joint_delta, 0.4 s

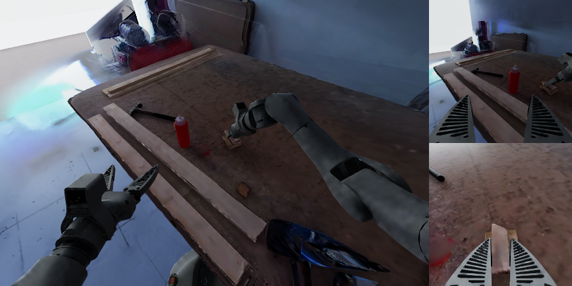R joints -16 -17 -32 -84 53 -68 -26, 679 -63 53, 54 19 -82, 34 -94 1, 38. L joints 127 -4 -7 -163 -5 17 -6, 353 258 238, 93 0 -36, 1 -100 1, 119. Base. Camera 67 24 660, 68 0 -74, 0 -100 0

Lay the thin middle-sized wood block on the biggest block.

R503491485502520515496535 B500500500
